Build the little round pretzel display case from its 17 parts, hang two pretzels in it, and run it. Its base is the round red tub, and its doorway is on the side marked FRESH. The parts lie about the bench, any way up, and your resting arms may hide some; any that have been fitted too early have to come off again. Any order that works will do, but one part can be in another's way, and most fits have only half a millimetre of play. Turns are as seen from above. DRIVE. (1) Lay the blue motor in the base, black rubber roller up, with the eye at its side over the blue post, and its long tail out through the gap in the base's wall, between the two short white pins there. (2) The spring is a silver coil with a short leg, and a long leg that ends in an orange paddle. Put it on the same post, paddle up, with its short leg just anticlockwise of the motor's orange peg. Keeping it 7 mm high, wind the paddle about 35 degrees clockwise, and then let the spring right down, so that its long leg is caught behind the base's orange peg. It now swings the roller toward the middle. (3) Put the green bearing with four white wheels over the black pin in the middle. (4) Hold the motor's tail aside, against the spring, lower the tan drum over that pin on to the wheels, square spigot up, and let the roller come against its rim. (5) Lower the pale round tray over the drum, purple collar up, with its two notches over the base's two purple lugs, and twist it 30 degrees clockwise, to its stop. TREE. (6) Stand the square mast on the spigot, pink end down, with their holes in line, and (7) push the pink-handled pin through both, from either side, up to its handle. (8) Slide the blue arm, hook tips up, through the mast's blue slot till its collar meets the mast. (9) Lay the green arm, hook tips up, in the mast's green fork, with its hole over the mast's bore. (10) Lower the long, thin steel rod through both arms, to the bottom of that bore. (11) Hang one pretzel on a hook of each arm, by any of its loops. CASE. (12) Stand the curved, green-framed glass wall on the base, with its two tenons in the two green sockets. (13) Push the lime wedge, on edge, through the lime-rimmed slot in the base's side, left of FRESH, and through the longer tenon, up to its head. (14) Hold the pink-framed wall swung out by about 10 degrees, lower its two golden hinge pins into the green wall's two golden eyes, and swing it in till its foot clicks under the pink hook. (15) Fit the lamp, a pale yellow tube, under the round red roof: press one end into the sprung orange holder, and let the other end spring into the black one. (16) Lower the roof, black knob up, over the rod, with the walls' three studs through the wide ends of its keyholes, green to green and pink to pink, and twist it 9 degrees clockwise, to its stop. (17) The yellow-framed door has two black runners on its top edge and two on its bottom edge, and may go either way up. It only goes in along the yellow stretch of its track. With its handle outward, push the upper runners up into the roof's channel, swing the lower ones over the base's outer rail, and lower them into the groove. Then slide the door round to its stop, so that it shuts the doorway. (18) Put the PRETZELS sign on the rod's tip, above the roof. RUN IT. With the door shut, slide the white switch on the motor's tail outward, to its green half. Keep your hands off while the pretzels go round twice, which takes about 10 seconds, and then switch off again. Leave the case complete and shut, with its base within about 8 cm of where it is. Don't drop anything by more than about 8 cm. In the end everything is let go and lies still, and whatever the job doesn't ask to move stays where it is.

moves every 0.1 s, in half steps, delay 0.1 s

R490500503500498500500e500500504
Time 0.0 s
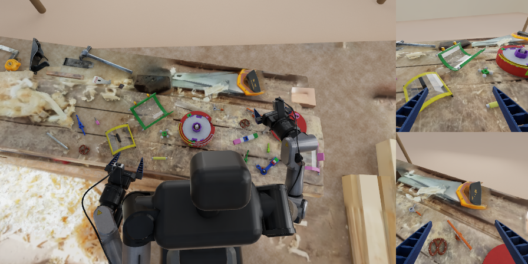C573 R583781364474554580595499532101e598774253 L429788306522528593597501477101e447752187

R459498509500490502500e501498516
R419494516498482506500e502496534
R380492517495472508500e500494552
R351490513496464506500e499490566
R331492504494460504500e497486574
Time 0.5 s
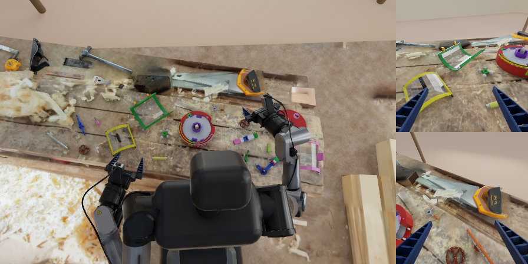C573 R564780367461555574589504545101e598773260 L429788306522528593597501477101e447752187

R324496487490456499500e496478582
R326502471488454493500e494472588
R341510458489456489500e494464588
R360522446487458483500e492460584
R386534440488460477500e490454580
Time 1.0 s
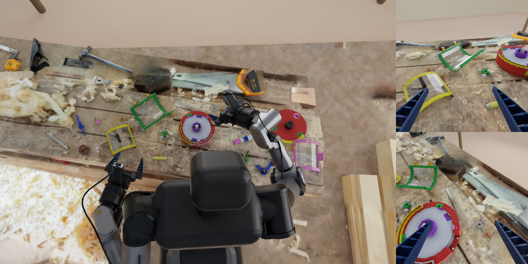C573 R523781360440563549567507574101e597767279 L429788306522528593597501477101e447752187

R414540442488466473500e491452574
R444546446488472471500e491450566
R467546454492476471500e492452556
R487544463494482473500e493456544
R500538472494488475500e493464536
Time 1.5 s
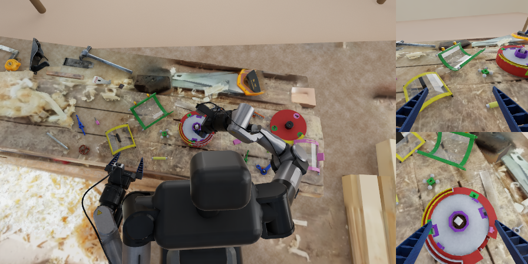C573 R506792347446580526547503588101e595756295 L429788306522528593597501477101e447752187

R507528482495492480500e494472526
R505516490499496488500e497482516
R502506496e502492506
hold
hold
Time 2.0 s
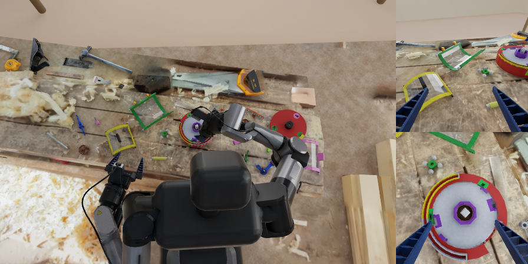C573 R507797343455587521543500590101e594751301 L429788306522528593597501477101e447752187

hold
hold
R494518506500498500465
R489532511500498500465
R491534507498500500478
R492528503e499488510
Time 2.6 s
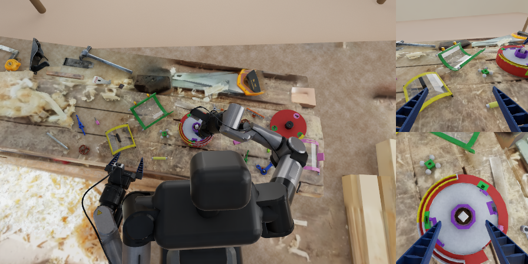C573 R506801345455587522542499591069e593751301 L429788306522528593597501477101e447752187

R492522503e501482512
R496518506
R496510504
R494510502
R494510504
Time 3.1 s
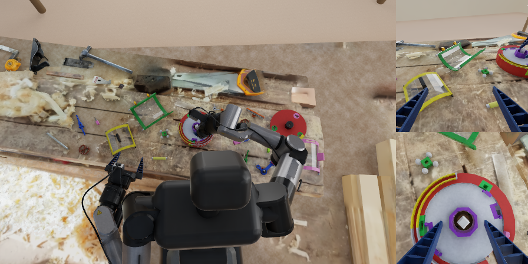C573 R504805346455587521543500590067e592750302 L429788306522528593597501477101e447752187

R494512502e498492506
R494512502e498492506
R498512502
R500506502
hold
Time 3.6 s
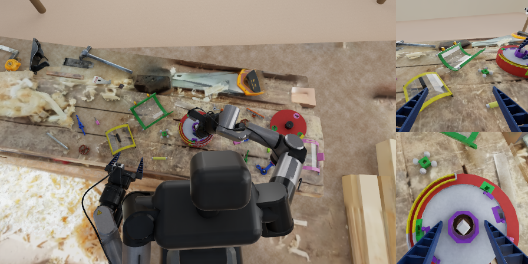C573 R503807346455587521543500590067e592749303 L429788306522528593597501477101e447752187

hold
hold
R498502500500500500460
R498502500500500500460
R500500500500500500460
R500500500500500500460
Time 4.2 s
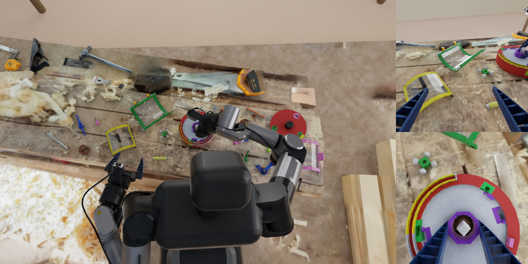C573 R502808346455587521543500591045e591749303 L429788306522528593597501477101e447752187

R500500500500500500460
R500500500500500500460
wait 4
R500502500500492500490
R500502500500486500490
R502502500500484500490
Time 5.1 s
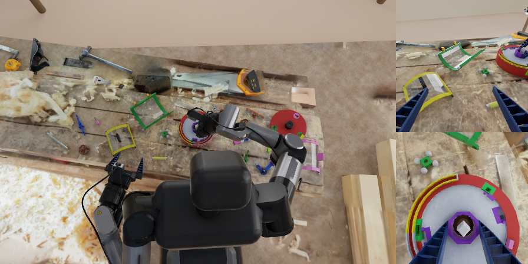C573 R502808346454587520539500592045e591749303 L429788306522528593597501477101e447752187

R500502500500482500490
R500502498498482500490
R502502498498482500490
R502502500500482500490
R502502500500482500490
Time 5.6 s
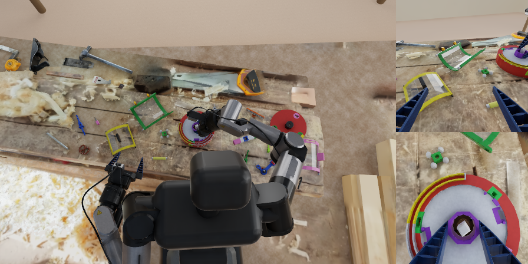C573 R502808346451586511523500597045e591747304 L429788306522528593597501477101e447752187

R500502498500482500490
R502502500500482498490
R502502500498482498490
R500502498498482500490
R500502498500482500490
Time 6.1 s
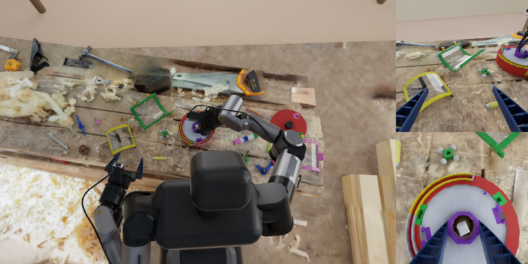C573 R502808346450587504507500600045e590746306 L429788306522528593597501477101e447752187

R500502498500482500490
R502502498498482498490
R502502498498482498490
R500502498500490500490
hold
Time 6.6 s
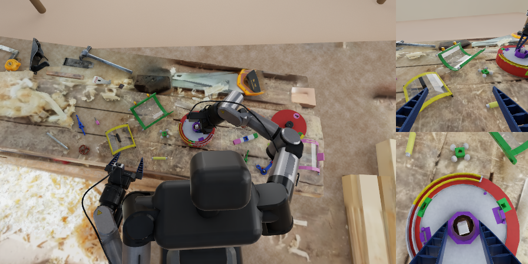C573 R502808346450587495490500599045e587744308 L429788306522528593597501477101e447752187

hold
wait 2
R502500500500502500490
R502496500
R500492500
R500488502
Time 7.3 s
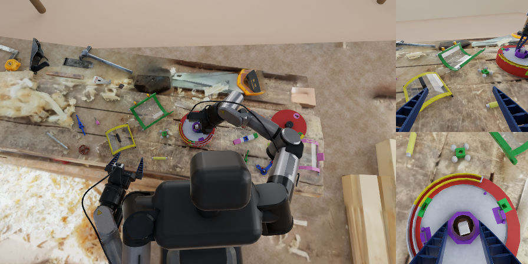C573 R502808346450586495490500600045e587744308 L429788306522528593597501477101e447752187

R500482502
R500476502
R500464502
R498452504e511464513
R496446504e511458515
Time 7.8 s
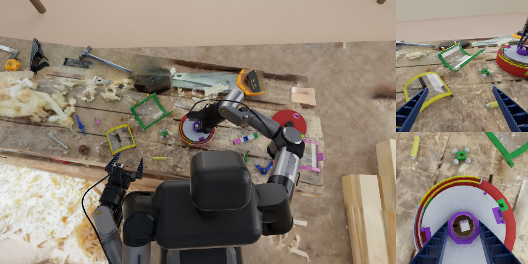C573 R503803345450587494490501600045e588742308 L429788306522528593597501477101e447752187

R500448506
R500466504
R498484504
R498494500
R498494500
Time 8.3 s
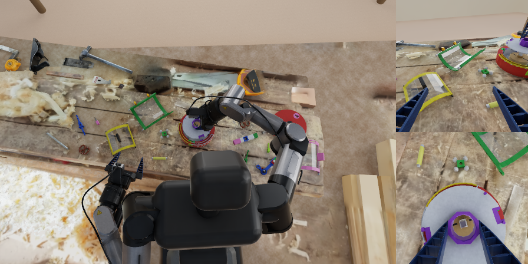C573 R502795346450587495490500600045e589737310 L429788306522528593597501477101e447752187

R500496502
R500496502
R500496502
hold
hold
hold
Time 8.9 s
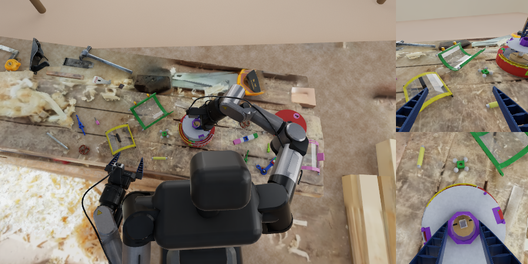C573 R502795346450587495490500600045e590737310 L429788306522528593597501477101e447752187

hold
R512498473500502500490
R524498446500504500490
R526502440
R526502440500502500490
R527500436
R526502440500502500490
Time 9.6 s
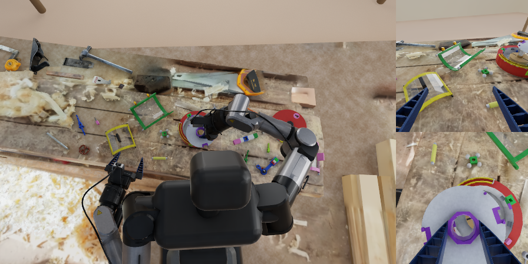C573 R508794333450587497493500600045e599736305 L429788306522528593597501477101e447752187

R526502440e546488471
R529500436500502500490e546486469
R528502440
R527508438500502500490
R527510436
